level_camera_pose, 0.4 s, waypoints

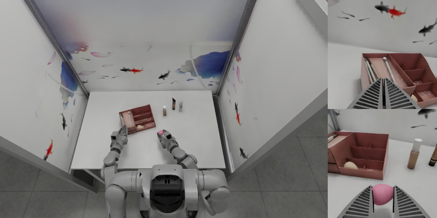R -53 1278 613, -39 53 76, 89 0 45, 41. L -324 1241 645, 8 37 92, 99 -14 -3, 1. Camera 1360, -2 84 54, 100 3 0
R487820403461553576589500545041 L419810411508537592599486497001

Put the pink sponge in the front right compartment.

R469818422470551580594500535034 L419810411508537593599486497002
